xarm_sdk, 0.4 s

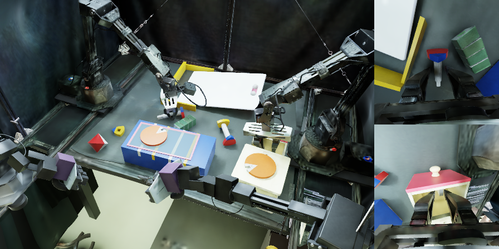R -104 -301 63, 0 -21 -98, -7 -98 21, 23. L 11 115 13, 9 -12 -99, -86 -51 -2, 39. Camera -799 -279 800, 68 27 -68, 37 -93 0
right.set_servo_cartesian([-103.8, -300.7, 63.4, 167.9, -0.8, -3.7])
right.set_gripper_position(318)
left.set_servo_cartesian([11.1, 115.4, 13.3, -179.0, -8.5, -59.4])
left.set_gripper_position(536)

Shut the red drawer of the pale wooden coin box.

right.set_servo_cartesian([-105.2, -303.4, 62.3, 167.6, -0.9, -3.2])
right.set_gripper_position(322)
left.set_servo_cartesian([11.2, 115.5, 13.2, -178.9, -8.4, -59.3])
left.set_gripper_position(542)
